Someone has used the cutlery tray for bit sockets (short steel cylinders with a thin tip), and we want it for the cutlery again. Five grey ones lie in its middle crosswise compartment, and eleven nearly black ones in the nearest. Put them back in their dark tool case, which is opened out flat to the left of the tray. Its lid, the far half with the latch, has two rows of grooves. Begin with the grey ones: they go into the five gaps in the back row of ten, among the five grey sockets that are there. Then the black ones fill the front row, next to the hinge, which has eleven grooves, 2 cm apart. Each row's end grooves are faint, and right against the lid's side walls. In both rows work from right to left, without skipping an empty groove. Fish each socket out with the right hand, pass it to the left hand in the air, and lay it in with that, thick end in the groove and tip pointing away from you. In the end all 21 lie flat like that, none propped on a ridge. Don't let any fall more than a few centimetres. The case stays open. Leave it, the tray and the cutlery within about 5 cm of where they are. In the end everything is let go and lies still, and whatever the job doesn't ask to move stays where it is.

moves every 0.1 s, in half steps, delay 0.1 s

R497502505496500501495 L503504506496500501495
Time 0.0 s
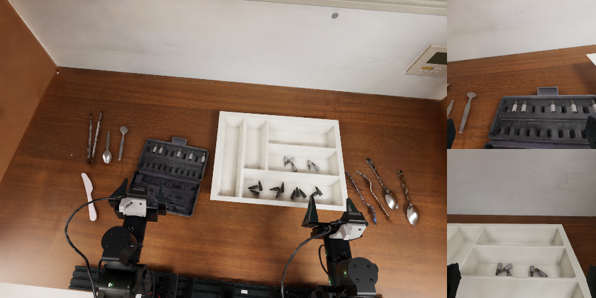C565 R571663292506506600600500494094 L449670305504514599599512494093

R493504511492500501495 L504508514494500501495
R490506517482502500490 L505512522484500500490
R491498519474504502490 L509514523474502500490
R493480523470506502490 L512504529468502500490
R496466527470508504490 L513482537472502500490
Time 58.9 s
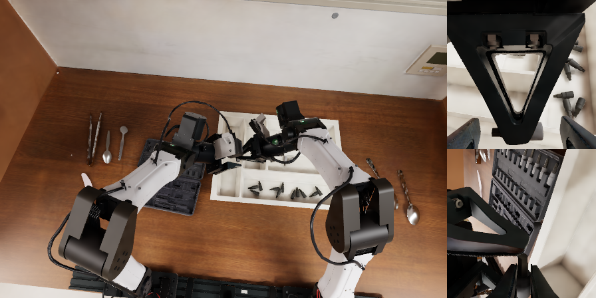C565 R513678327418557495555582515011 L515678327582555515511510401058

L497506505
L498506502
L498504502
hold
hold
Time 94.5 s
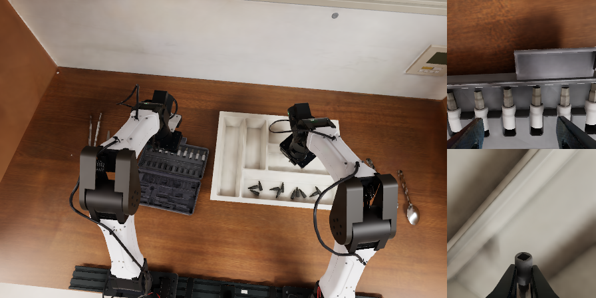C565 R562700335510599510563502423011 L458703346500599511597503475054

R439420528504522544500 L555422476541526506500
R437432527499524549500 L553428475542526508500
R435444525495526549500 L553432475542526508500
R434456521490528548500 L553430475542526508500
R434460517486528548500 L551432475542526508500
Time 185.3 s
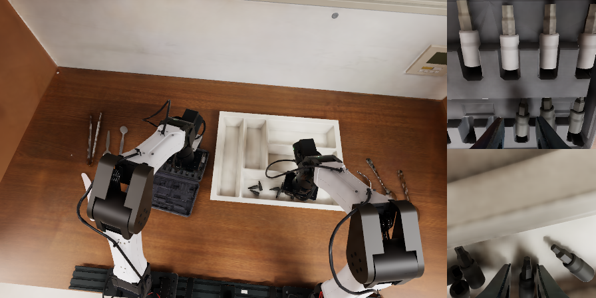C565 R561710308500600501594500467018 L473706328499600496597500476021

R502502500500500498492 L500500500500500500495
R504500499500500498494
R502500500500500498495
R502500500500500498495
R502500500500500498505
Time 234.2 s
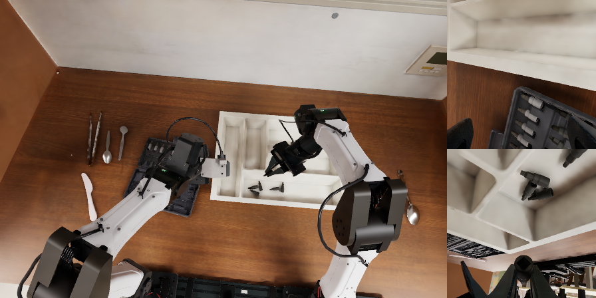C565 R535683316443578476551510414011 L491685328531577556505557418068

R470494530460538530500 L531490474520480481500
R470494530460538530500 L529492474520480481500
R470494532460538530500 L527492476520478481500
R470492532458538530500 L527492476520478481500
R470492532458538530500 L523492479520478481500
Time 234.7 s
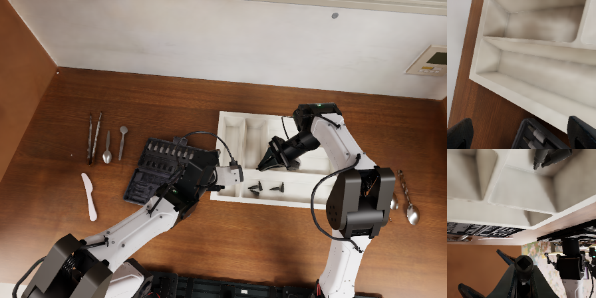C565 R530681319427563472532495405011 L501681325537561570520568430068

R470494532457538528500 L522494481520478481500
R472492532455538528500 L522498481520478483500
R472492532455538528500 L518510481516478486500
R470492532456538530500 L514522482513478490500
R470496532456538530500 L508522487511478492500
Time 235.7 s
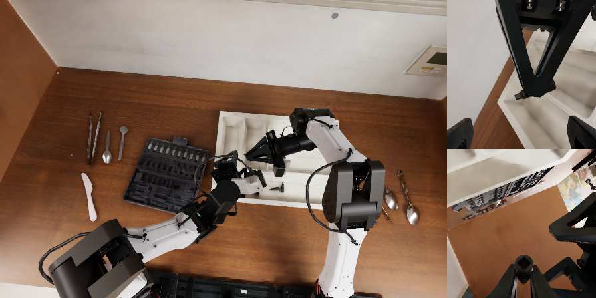C565 R521677327407532484502460408011 L515675323536532587544577453068

R486504504478512513500 L501512492502492500500
R483498496479508511500 L501508496502494498500
R480490499485506510500 L502506500
R479492497489506510500 L502506502
R483486496491504509500
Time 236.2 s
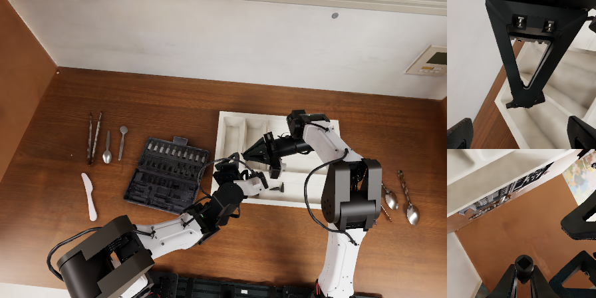C565 R518680328405528487498453412011 L516677322535532588544577454068

R491484495491504509500
R495484497495502509500 L502492500
R495486497497502508500 L502492500
R496488499499502508500 L502496500
R496488499499502508500
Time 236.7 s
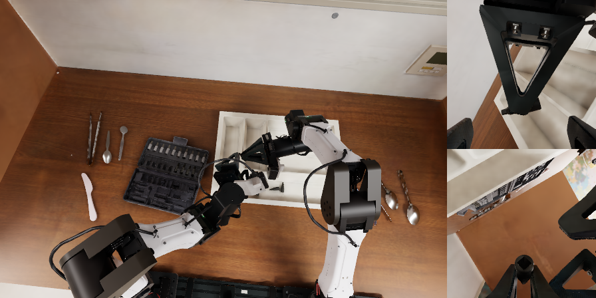C565 R517679328405527487498450413011 L517677323534532588545577455068

R496488499499500506500
R498492498
R498496500
hold
hold
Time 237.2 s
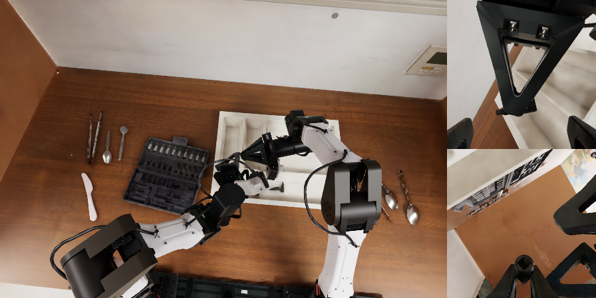C565 R517678328404524487499449414011 L517677323533531589546577455068

hold
hold
hold
hold
L500500502499498496500
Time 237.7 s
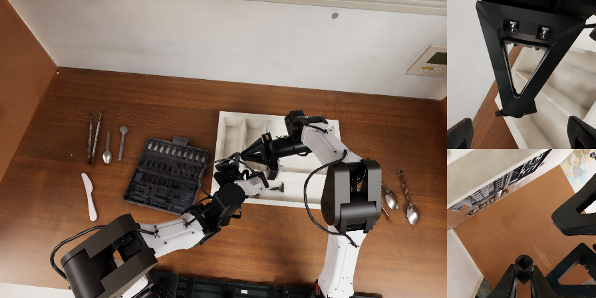C565 R517678328404524487499449414011 L517677323533531589546577455068

L499502506499496492500
L497502510498490484500
L496504517497486476500
L494504517497484476500
L492506515495484478500
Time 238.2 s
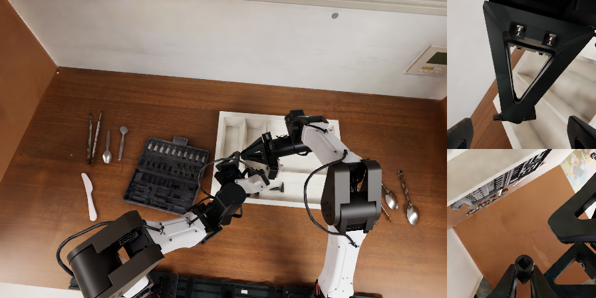C565 R517678328404524487499450413011 L518677324533529590554572457068

L492506517496488484500
L495504519498490488500
L495504519499494494500
L494506517
L492504517
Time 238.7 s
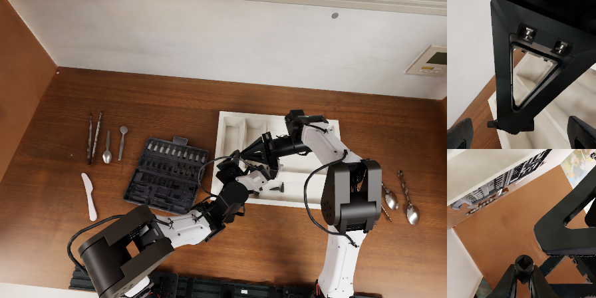C565 R517678328404524487499450413011 L519678326531527591562567459068

L492504517
L492504513
L491504509
L491502507
L491502507
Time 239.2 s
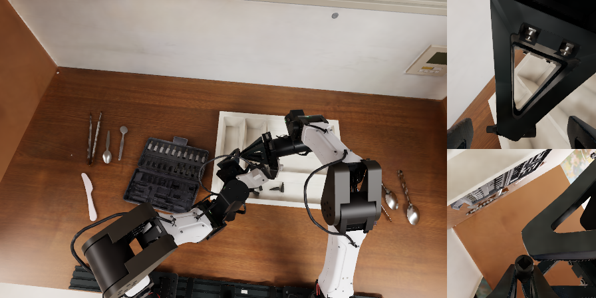C565 R517678328404524487499450413011 L519678327530527591563567459068

L491502507
L493502505
L496502503
hold
hold
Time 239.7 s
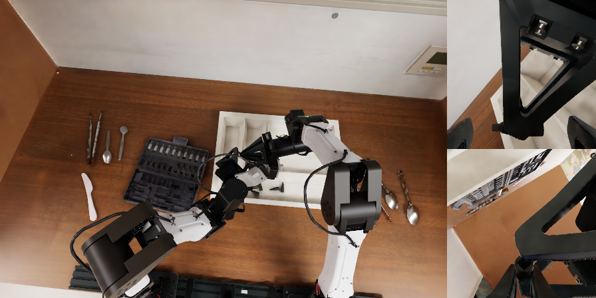C565 R517678328404524487499450413011 L518678328529527592563567460068

hold
L500502500500500500495
L500502500500500500495
L500502500498500500490
L500502500498500500490
L500502500500500500490
L500500500500500502490
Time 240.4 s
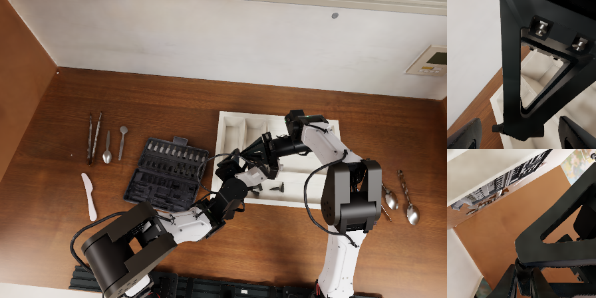C565 R517678328404524487499450413011 L518678328530527592563566460054

L500502500500500502490
L500500500500500502490
L500500500500500502490
L500500500500500502490
L500500500500500502490
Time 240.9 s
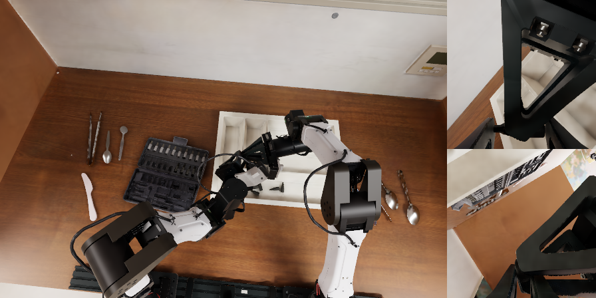C565 R517678328404524487499450413011 L518678328530527592563566460036

L500500500500500500490
L500500500500500500495
L500498500500500498495
L500498500500500498495
L500498500500500498505
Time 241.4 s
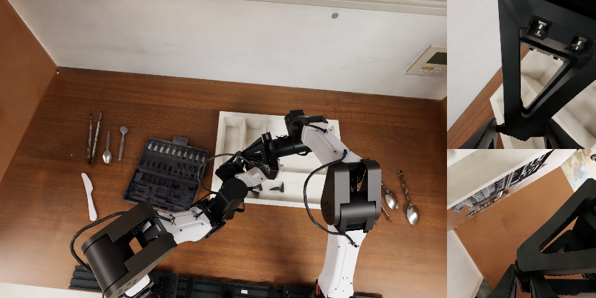C565 R517678328404525487499450413011 L518679328530527592562567460034

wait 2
R500498500500502502514
R500498500500502502510
hold
R501500494
R501500494
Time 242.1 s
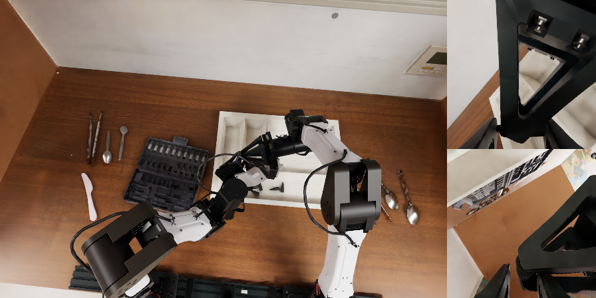C565 R516678328404524487499450413021 L518679328530527592563566460034

R501498496
R501496496
R514494498 L488502500
R528490500 L474504500498500502500
R538494501511496488500 L456510500489506510500
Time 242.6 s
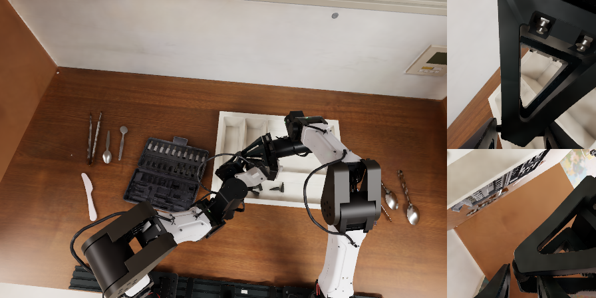C565 R517678327404523487499447415021 L518679328531528591563566458034

R543500504521492479500 L434516501482508519500
R547514502528488466500 L408530506476506530500
R554520499529486458500 L402536507473508536500
R552516499534484453500 L434522493472524530500
R550508495538482450500 L452508490473532526500
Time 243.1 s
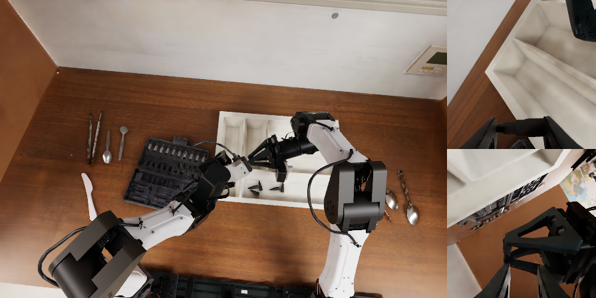C565 R523680324409537482497451413021 L503684330528548583552565444034

R550504495539482448500 L459500497473534524500
R552508493537482448500 L466490503477534521500
R551520487531482447500 L468486504478536519500
R550528483529482446500 L466490503477536521500
R548528483527482446500 L464492505477536521500
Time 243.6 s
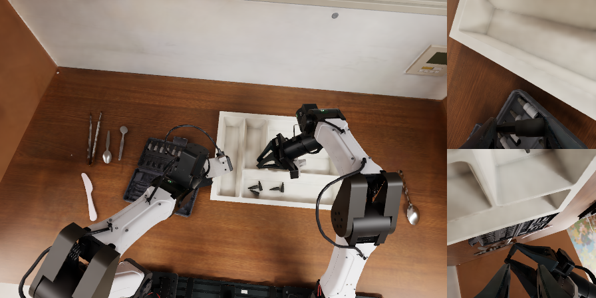C565 R530681322425564484494470405021 L489689329526574562531554422034

R546524482527482444500 L463498507477536523500
R544522484529480444500 L461510507475536524500
R546524484529480444500 L458522504471536526500
R548524483529482444500 L456522504471536526500
R550524485527482444500 L455520508473536526500
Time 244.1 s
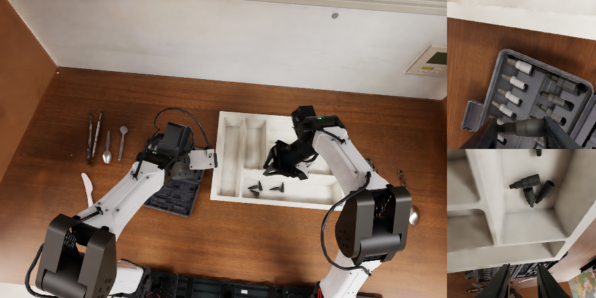C565 R535686318449585489498486401021 L478690329520590539510537408034

R551522487527482444500 L453522508473536526500
R551522489527482444500 L451524509471536526500
R549522491527484444500 L452528506471534526500
R548518494525484448500 L455526508477530525500
R540510499520488457500 L465522507485524520500
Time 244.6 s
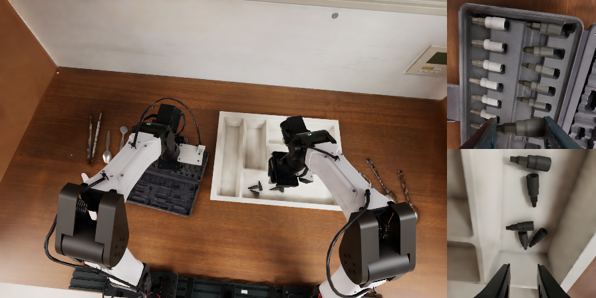C565 R540692313476597499507500400021 L467693330510598514489516402034

R539508503516490466500 L470520504488520516500
R533506506514492472500 L474520502490516514500
R529504504513492474500 L476520499489514512500
R525500505513492478500 L477520497489512510500
R521496507512494482500 L484516498493510507500
